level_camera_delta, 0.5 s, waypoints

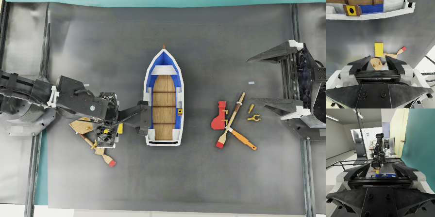R 171 494 148, -100 -8 2, 2 4 100, 78. L -185 753 87, -11 99 -5, 1 -5 -100, 50. Camera 816, -3 98 18, 100 3 0

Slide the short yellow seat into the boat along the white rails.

R500500500 L500510498500500498499
